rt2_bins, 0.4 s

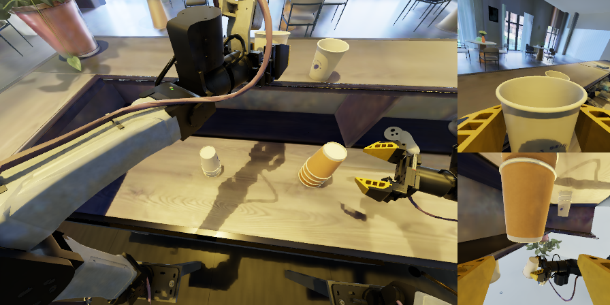R 303 -277 194, 48 82 -31, -88 47 -10, 93. L 456 -2 403, 74 -67 1, -66 -72 20, 65. Camera 81 50 567, 54 7 -84, 8 -100 -4

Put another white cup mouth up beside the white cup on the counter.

0 140 111 87 143 147 119 1 171 81 115 138 101 139 88
